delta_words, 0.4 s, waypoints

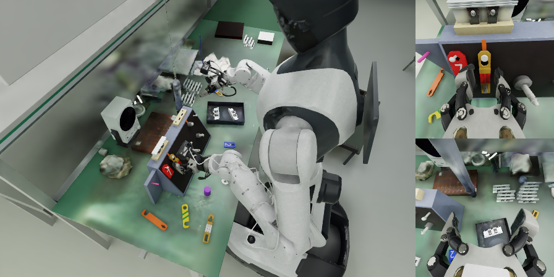R -27 787 952, -80 56 19, 25 3 97, 120. L -128 847 536, -86 40 32, 35 0 94, 41. Camera 995, 0 79 62, 100 0 0

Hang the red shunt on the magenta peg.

L left 2 away 2 tipaway 1 close 41
